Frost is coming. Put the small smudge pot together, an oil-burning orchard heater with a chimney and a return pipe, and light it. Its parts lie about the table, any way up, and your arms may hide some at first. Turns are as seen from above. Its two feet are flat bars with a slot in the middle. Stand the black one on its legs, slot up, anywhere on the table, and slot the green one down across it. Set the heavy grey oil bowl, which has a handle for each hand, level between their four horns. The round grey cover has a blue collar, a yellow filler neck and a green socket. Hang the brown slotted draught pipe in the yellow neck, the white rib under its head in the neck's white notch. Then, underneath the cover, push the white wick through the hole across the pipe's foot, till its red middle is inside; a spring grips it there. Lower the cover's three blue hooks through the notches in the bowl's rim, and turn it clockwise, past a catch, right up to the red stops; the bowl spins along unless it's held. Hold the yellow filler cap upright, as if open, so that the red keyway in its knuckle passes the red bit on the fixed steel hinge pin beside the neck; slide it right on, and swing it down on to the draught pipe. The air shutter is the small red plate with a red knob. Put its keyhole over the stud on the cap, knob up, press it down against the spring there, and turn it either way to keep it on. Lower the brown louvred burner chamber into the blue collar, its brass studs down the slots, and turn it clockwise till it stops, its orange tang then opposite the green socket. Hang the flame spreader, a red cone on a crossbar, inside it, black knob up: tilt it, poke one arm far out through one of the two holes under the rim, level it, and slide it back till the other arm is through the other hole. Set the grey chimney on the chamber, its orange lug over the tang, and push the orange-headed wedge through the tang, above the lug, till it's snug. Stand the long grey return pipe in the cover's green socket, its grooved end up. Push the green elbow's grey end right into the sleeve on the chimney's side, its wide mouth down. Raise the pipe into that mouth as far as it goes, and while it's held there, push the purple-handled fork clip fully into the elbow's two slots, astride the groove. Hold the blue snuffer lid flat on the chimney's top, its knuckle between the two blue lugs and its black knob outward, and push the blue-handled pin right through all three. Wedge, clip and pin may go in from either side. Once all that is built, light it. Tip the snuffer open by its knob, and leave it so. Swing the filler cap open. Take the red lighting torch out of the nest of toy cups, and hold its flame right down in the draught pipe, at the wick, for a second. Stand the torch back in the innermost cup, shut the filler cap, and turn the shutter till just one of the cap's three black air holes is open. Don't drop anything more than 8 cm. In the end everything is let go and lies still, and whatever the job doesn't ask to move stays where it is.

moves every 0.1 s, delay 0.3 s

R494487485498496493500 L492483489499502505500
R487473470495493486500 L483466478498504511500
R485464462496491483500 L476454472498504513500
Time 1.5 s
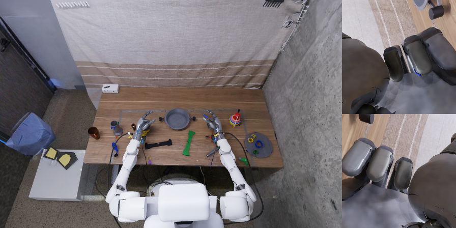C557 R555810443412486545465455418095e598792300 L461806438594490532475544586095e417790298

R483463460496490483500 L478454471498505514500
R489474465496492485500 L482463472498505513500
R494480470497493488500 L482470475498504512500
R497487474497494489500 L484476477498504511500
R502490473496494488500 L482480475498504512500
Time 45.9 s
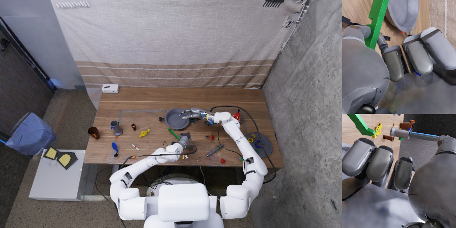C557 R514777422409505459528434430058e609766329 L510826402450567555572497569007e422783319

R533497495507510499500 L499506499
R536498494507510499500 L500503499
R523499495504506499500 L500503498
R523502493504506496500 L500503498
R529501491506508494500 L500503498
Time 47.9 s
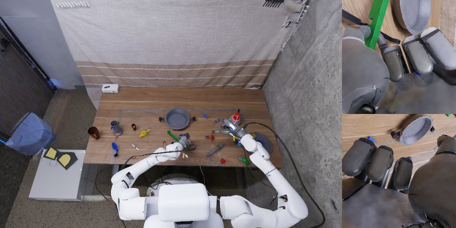C557 R567787406428569508472482406058e634750279 L509832402449571549570500572007e424785318

R501507496500499494500e499506499
R501506497500499495500e498508500
R501506499500499495500
R501507498500498494500
R502507497500498493500
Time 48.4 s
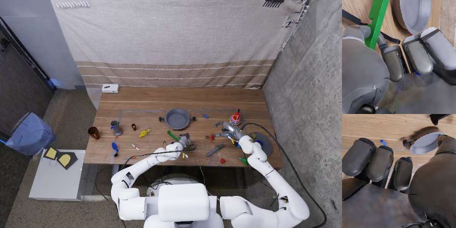C557 R569793403444582508472490405058e634749278 L509832402449571549570500572007e424785318

R502507497500499494500e498507499
R502507497500499494500e498509499
R499504498
hold
hold
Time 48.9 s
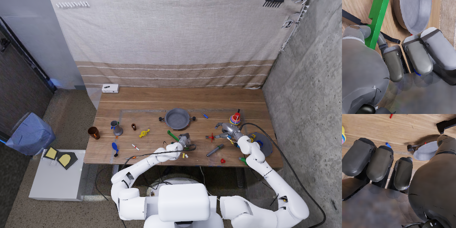C557 R570797402454588507473494404058e634749279 L509832402449571549570500572007e424785318

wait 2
L499504498
L499508496501500499496
L497509495
L497507495501501500496
L499505498
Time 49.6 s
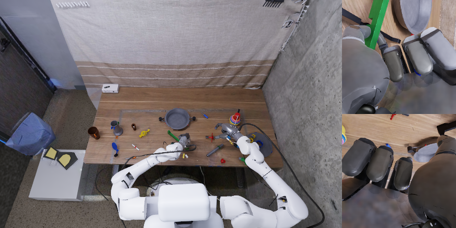C557 R570797402455589507473494404058e634751279 L509833401450571550570500571007e424785318

L499505500
L499505501
L498505501
L498504500
L499503500
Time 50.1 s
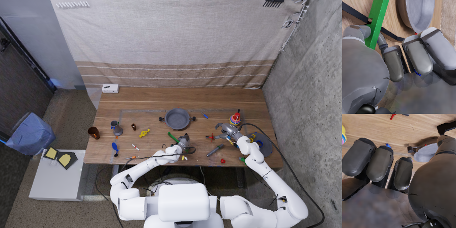C557 R570797402455589507473494404058e634751279 L509836400451571551571498571007e423786316

L499502501
L499501501
hold
hold
hold
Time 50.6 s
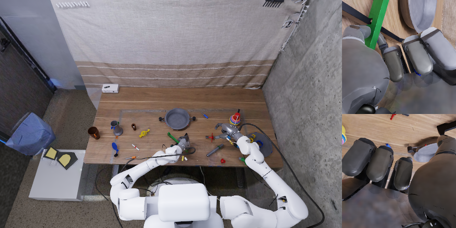C557 R570797402455589507473494404058e634751279 L509838400451570551571499571007e423786315

L499502500
L499504500
L499506500
L499506500
L500504500
L501503500
L501501501
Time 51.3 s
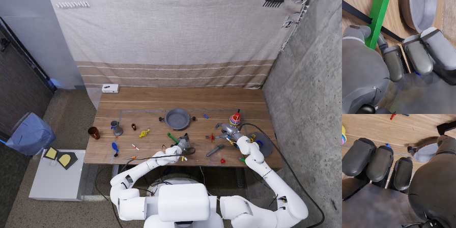C557 R570797402455589507473494404058e634751279 L509839400451570551571498571007e423786315

L501501501
L502501502
L502501502
L502501501
L501501501
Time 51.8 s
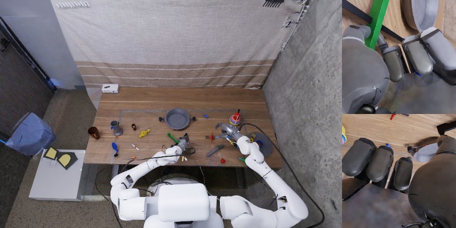C557 R570797402455589507473494404058e634751279 L509840401450570551571499571007e423786315

L501500502
L502500503
L502500503
L502500503
L500500502
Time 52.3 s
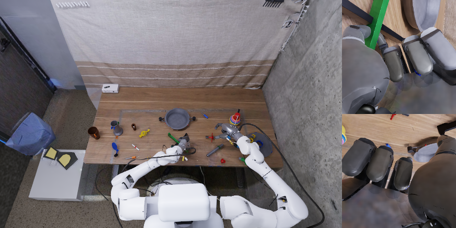C557 R570797402455589507473494404058e634751279 L510841401450571551571499571007e424787315

L499500501
hold
hold
hold
hold
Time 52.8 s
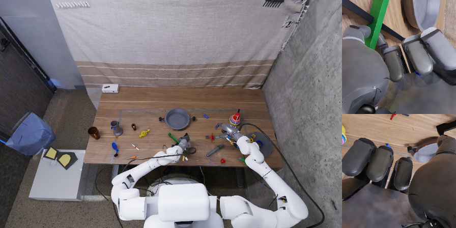C557 R570797402455589507473494404058e634751279 L510842401451571551571499571007e425787315

L500502500
L500504500
L500505500
L499505500
L500504500
L500504499
L500503499
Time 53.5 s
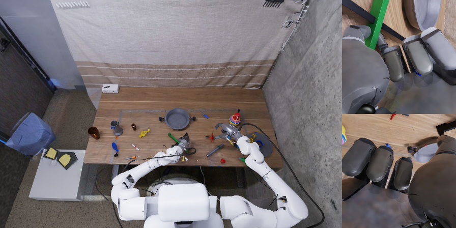C557 R570797402455589507473494404058e634751279 L510843402451570551571498571007e424787315

L500502499
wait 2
R495507512501498499495 L500501500499500500526
R489514524501496497495 L500501500499500500526
R487519529500496496500 L500501500500500500515
R493514519499497497500e496515524
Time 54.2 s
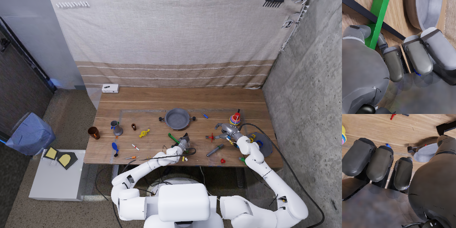C557 R570798403455589507474495404058e634751280 L510844401451570551571498571010e425787315

R493515519499497498500e490535518
R486516525500497499500
R484516530501496498500
R488512519500497499500
R489513519499497499500 L505494495
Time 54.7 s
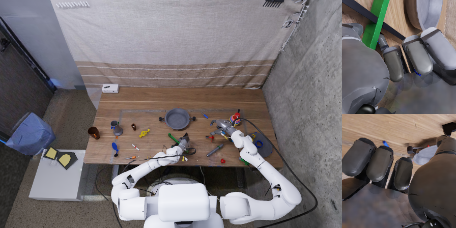C557 R564805414459591505480497402056e632754294 L510844402450570551571498571027e425787315

R489515526500496497500 L509487490
R485518529500496497500 L513483487
R491512519 L510489490
R491512519499497499500 L505490496499498497505
R490515526500496497500 L501487499498496495505
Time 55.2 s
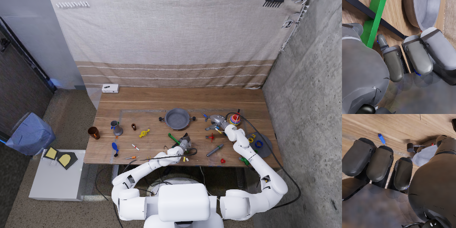C557 R557812426463593504486499401056e625763307 L511841400450570551570499571027e425787315

R486518530500496497500 L500483501499495494500
R491513520 L500487502500496496500
R493513519499498498500 L494492506499495494507
R491516525500496497500 L490493511499493491507
R486518529500496497500 L485492516499492491500
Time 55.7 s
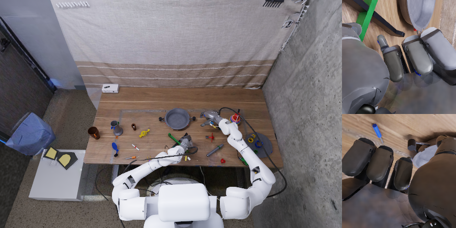C557 R551819438467594502492499400056e615768319 L514834398452574548567495574031e425788314

R493513520 L489496510499495494500
R494512520500498498500 L489496511499494494500
R491516526500496497500 L488496512498493492500
R487518529500496497500 L485495515499492491500
R495513520 L488497511500494494500
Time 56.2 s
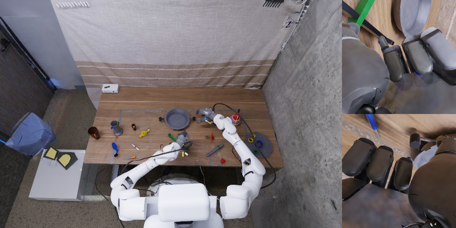C557 R545825449471596501497500400056e605768331 L510831403458581542558488580037e423788312

R502506508 L486497513498492492507
R504502502 L482495519497489487507
L476494526498487485507
L476497525498487486505
L476499523497487486500
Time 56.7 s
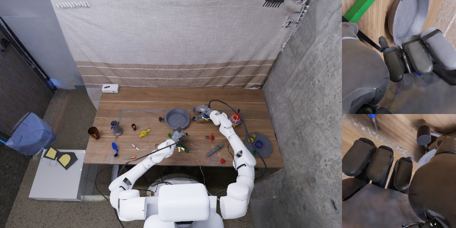C557 R541831458474596500501500400056e595766340 L505828409467588535545482587042e421788310

L478499523497487485500
L477500524498487485500
L477501524498487485500
L477502523497487486500
L478503523497487486500
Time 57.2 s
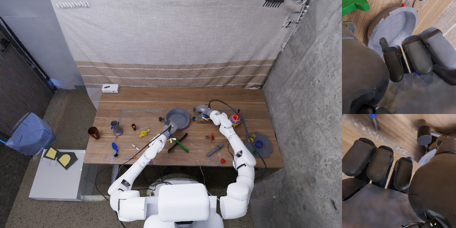C557 R541831458474596500501500400056e595766340 L494826421486595527519476595047e421789306

L479503523498487485500
L478505523498487485500
L477506523497487485500
L477506523497487485500
L478506524497487485500
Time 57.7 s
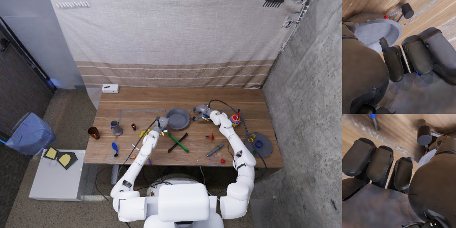C557 R541831458474596500501500400056e595766340 L484826433507597523492478597047e425792305

L478506524497488485500
L480504523498489487500
L482502520499490489500
L486502516499492491500
L491501509499495495500
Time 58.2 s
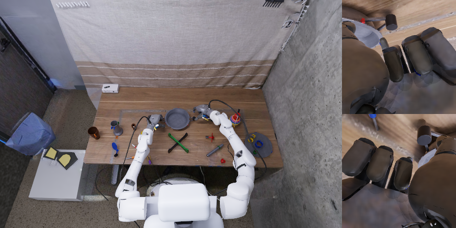C557 R541831458474596500501500400056e595766340 L474830444528593522467488593047e430793307

L493500508499496496500
L494500509499496495500
L492501509500496495500
L493500508500496496500
L494500506499497496500
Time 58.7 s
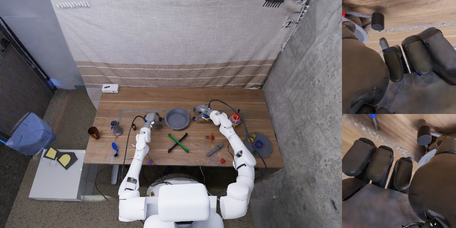C557 R541831458474596500501500400056e595766340 L469831449537590524456494589047e434793309

L495499507499497496500
L493500507500496496500
L496499505500497497500
L497500503
L499499502
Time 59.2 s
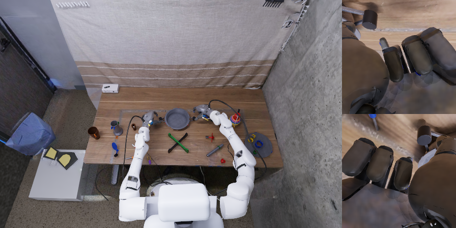C557 R541831458474596500501500400056e595766340 L466832452542587526450498587047e435792311

hold
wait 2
R499508499500499500492 L503505503
R497515499500499500492 L505511504
R498517498 L507513503
R499510499 L506508501
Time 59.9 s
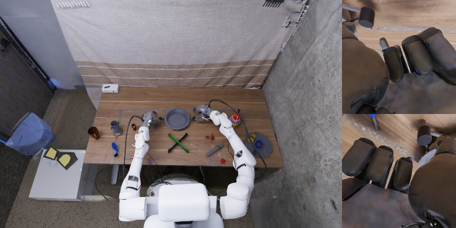C557 R541831458473596500502500400053e595766340 L465832453543586526448499586047e436792312

R500508499 L505506501500501500493
R499508500 L505506502501501500493
R498509500 L505508502
R499507500 L505507501
R499506500500500500492 L505506501
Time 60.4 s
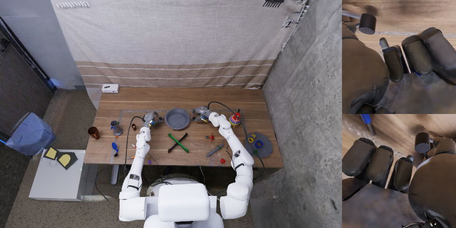C557 R540836457473596500502500400047e593766341 L467836455543586527449499586044e438792314

R499507500500500500492 L505506502
R499507499 L505506501
R500504499500500500463 L503503500500500500460
R500501500500500500463 L502501500500500500460
R500500500500500500479 L501500500500500500480
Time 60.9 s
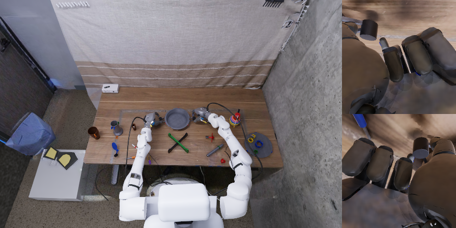C557 R539840457473596500502500400039e591767342 L469840456543586527449499586043e439791315

R500501500500500500479 L501500500500500500480
R500501500500500500479 L501500500500500500480
hold
hold
hold
hold
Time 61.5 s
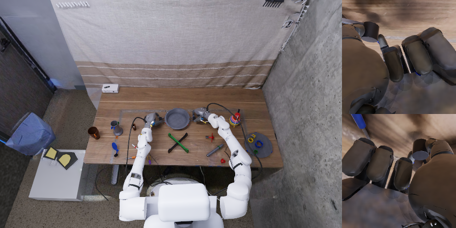C557 R539841457473596500502501400025e591767342 L469840456543586527448499586023e439791315

R500486499 L501486500
R500472499 L501471500
R499460502 L500460502
R497454505 L498453505
R497459492502502501490 L499459496503502500490
R498465479502503501490 L499465486503503500490
R497479470502503501490 L499479479502504500490
R497488467502504501490 L499489476502504500490
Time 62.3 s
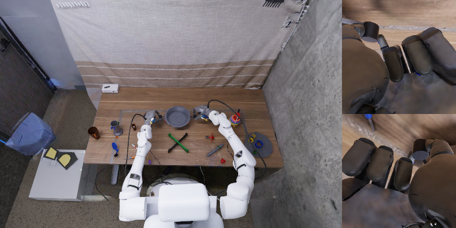C557 R540829455475597498502499400025e597766339 L470829454543587525449501586023e438792313

R497493469501504501490 L499494478501504500490
R497493469501503501490 L499495478501504500490
R498491468502503501490 L500493477502505500490
R498491470502503501490 L500493478502504499490
R497492469502503500490 L499495477501504500490
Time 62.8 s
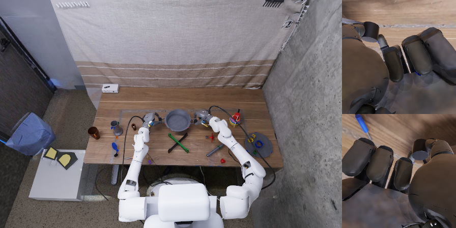C557 R540824440475597500495498400025e608771326 L470823444544587522455501589023e432794305

R497492467502504500490 L499495476501504500490
R497492470502503501490 L499495478502504500490
R498492470502503501490 L500495478502504500490
R498491468502504500490 L500494476501504500490
R497492470502503500490 L499495478501504500490
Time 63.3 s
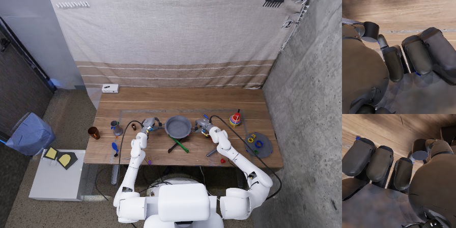C557 R540824423475597502487498401025e615774313 L471823432546587519461501592023e427796295

R497492472502503501490 L499495479501504500490
R498492475502503501490 L499495481501504500490
R498492479502502500490 L499495484502503500490
R498492484502502500490 L499495487
R498493489 L499495491501502500490
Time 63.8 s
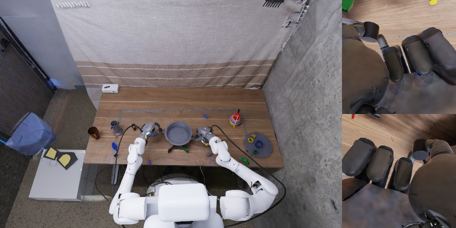C557 R540824407474597503481498402025e619774303 L472823421547587515468501595023e423796287

R499497493 L499499494e492497495
R500499496 L500501496
R500500497 L501501497
R500499498502501500490 L500501497
R500499498 L500501498502501500490
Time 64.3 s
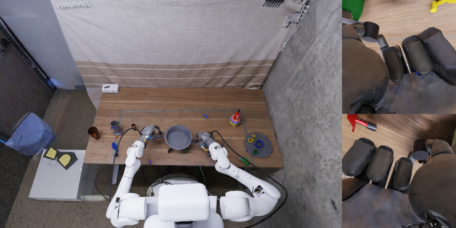C557 R539825399474597504478498402025e621775298 L472824415548587514471501596023e421795282

R499500498 L500502498
R499499498 L499501498
R499497500
R499495502 L499497500
R500493503 L499496502
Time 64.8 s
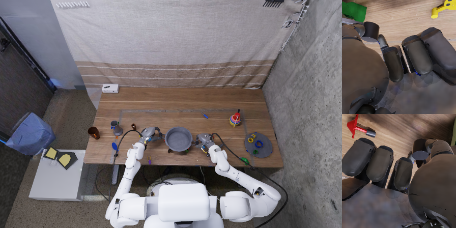C557 R540828397474597504477498403025e621775296 L472826413548587514472501596023e420795280

R500493503 L499495502
R499493504 L499495502
R499494503 L499495502
R499495503 L499496501
R500496502 L500497501
R500498501
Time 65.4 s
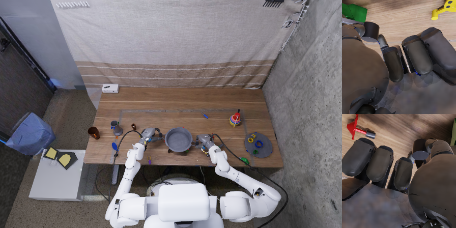C557 R540828396474597505477499403025e621775296 L472827413548587514472501596023e420795280

hold
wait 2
R500503502501500499490 L499505500501500499490
R499506502 L499509500502500498490
R499508500500500499490 L499510499
R500509499 L499510498
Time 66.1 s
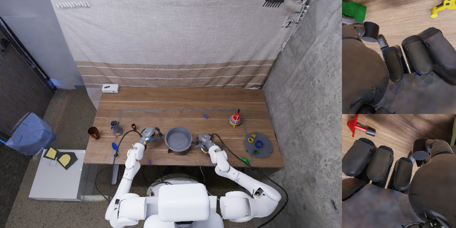C557 R540827397475596506477500403025e621775296 L472826413548586515472499596023e420795280

R500509500 L500508499
R501509500 L501508499
R501509499 L501509499
R501510499 L501509499
R501509499 L501508499
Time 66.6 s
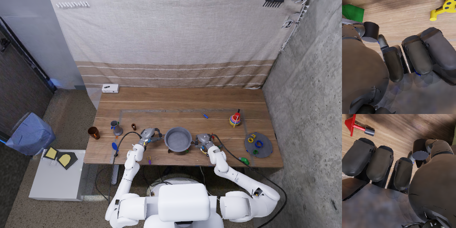C557 R539829397475597507478502402025e620776296 L471829413549585517472498596023e420795279

R502506500500501500527 L501505499499500500529
R502504500500501500527 L502503499500500500529
R502504499499500499520 L502503499499500500519
R501508495 L501505498
R500509495 L500506498
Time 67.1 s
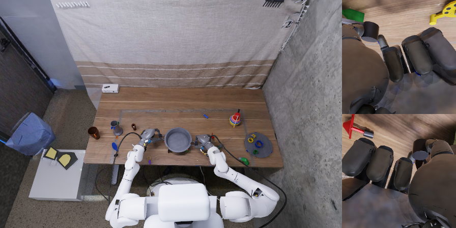C557 R539830398475596509478503403034e620777295 L471831414549585517472497596034e420795279

R501507496 L500506498
R501505497 L500505498
R500503498 L500503499
R500502499 L500502499
R500501499
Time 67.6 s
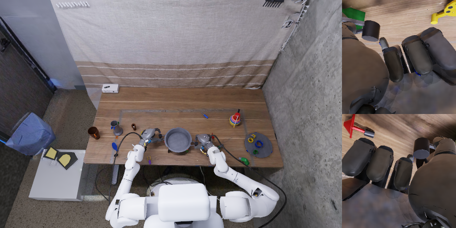C557 R539831398476597508478503403046e619777295 L472831414550585517472498596045e420795279

hold
hold
R504486499 L493489498
R507472498 L486477496
R515463501502501500513 L477468497501499501512
R521463503502502499513 L472468497501499502512
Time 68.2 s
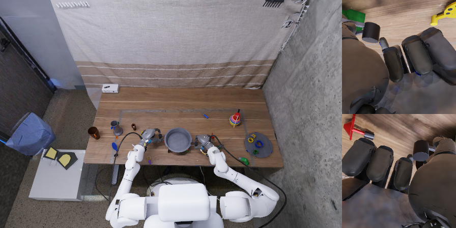C557 R539831397476597507478501403046e620776295 L471831413549585516472499596045e420795279

R529472506502502498526 L468474498501498504525
R532479508503502498522 L465479499502497506521
R535483509503503497510 L465482499501497506510
R523489506502502498500 L478489499500498504500
R523489506501502498516 L478488500501498504516
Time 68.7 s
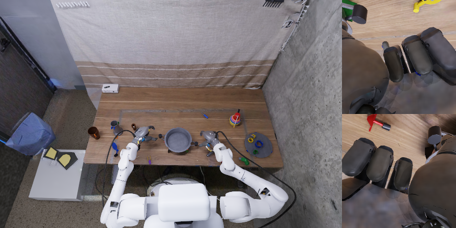C557 R549817398477597508476503403072e626767294 L460819411546587517470498595070e414792276

R529488506501502498516 L473486499501498506516
R536484510503503497507e505489485 L465482500501496507507
R523488507502502497500e500500488 L477488500501497504500
R523490505501502498500 L478488500501498504500
R528487506501502498500 L473486499500498506500e485488498
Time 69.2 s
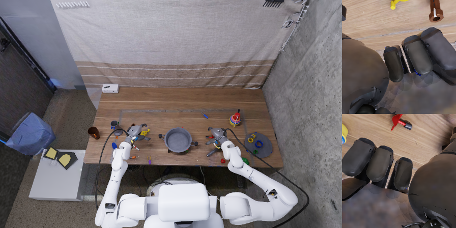C557 R562812401480597512472506404092e631758290 L447813410537591518467495594091e409788274

R536485509502503497500 L466481500501497507500e483486497
R523489506502502498500e499503490 L478488499501498504500
R523490505501502498500e498506490 L479489499500498504500
R527488506501502499500 L473487498500498505500
R535484509502504498500 L466481500501497506500
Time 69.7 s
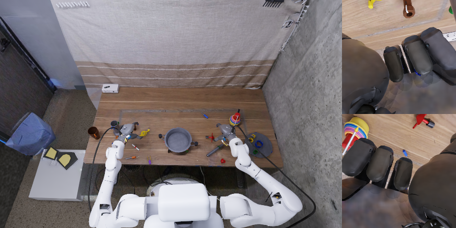C557 R576806405485598515469510406092e632755285 L434807410528594520463491592091e403784273

R523489505502503499500 L478488500501498504500
R522490505501502499500 L479488500501498504500
R528488506501502498500 L473486499500498506500
R533485508502503497500 L468483499501497506500
R522490505 L478487500501498504500
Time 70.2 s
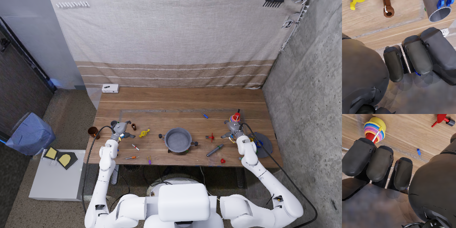C557 R587801408488598517465512407092e632756280 L422801409520596521460488591091e400780271

R518492504e498504497 L482491499500499504500
R517493504501501499500e498505497 L483492499500499504500
R517491505502502499500 L483491500500498503500
R513492503 L486493500500499503500
R511495502500501499500 L488493500
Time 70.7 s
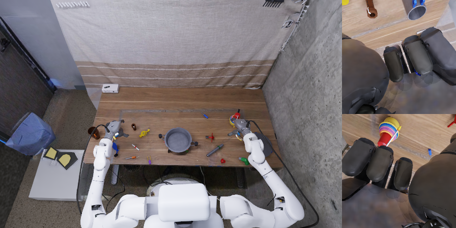C557 R599796410491598519463514408092e632756279 L411796408512597522458485590091e397777271

R509497502 L490495500501499502500
R507496502 L492496500
R507495502501501499500 L493496500500499502500
R507495502 L493495500
R506496502 L493495500
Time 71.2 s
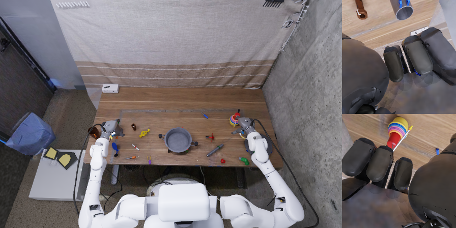C557 R605794412493598520461516409092e632756278 L405793408508597522457483589091e395775271

R504497501 L495496500
R501499501 L498497500
hold
hold
hold
